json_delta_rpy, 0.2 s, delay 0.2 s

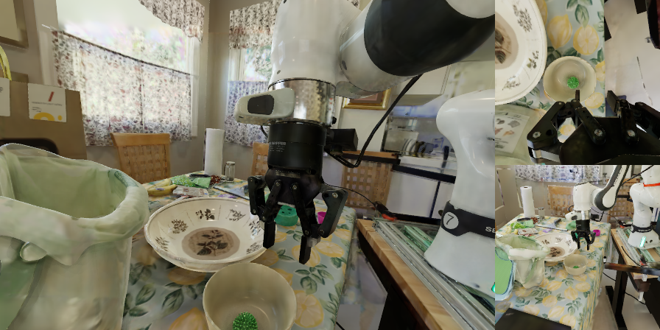R 410 202 160, -2 14 -99, -86 50 9, 53. Camera 436 462 326, 14 -97 -20, -98 -16 8

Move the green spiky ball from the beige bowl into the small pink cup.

{"arm": {"position": {"x": 6.2, "y": 0.6, "z": -16.4}, "rotation": {"roll": -0.4, "pitch": -0.7, "yaw": 3.7}}}
